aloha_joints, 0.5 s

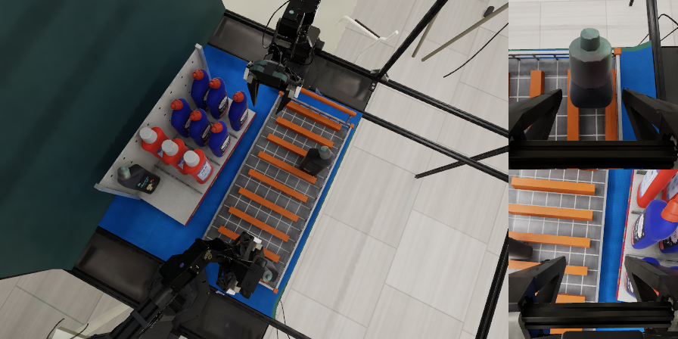R joints 5 -31 22 0 62 0, -23 -153 314, -4 61 -79, 100 8 1, 62. L joints -16 -26 36 -41 74 86, -192 262 228, -64 2 -76, 3 100 0, 62. Camera -139 164 1029, 9 -19 -98, -90 -44 0
[-0.275, -0.458, 0.624, -0.717, 1.288, 1.494, 0.99, 0.084, -0.548, 0.378, -0.004, 1.086, -0.008, 0.99]

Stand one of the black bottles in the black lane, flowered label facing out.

[-0.321, -0.427, 0.650, -0.728, 1.218, 1.471, 1.00, 0.084, -0.548, 0.378, -0.004, 1.086, -0.008, 0.99]
